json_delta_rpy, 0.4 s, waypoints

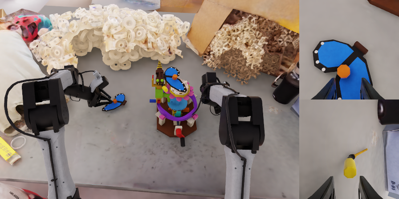R 511 -322 32, 24 -81 -54, -2 -56 83, 28. L 472 245 43, 27 -75 -60, -86 -47 20, 30. Camera -66 -12 752, 62 8 -78, 13 -99 0

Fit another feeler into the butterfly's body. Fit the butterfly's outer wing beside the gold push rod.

{"right": {"position": {"x": 16.7, "y": -10.4, "z": -0.6}, "rotation": {"roll": 0.2, "pitch": 0.1, "yaw": 0.1}, "grip": 0.30}, "left": {"position": {"x": 7.8, "y": -7.2, "z": -9.3}, "rotation": {"roll": 0.7, "pitch": -0.9, "yaw": 0.4}, "grip": 0.31}}
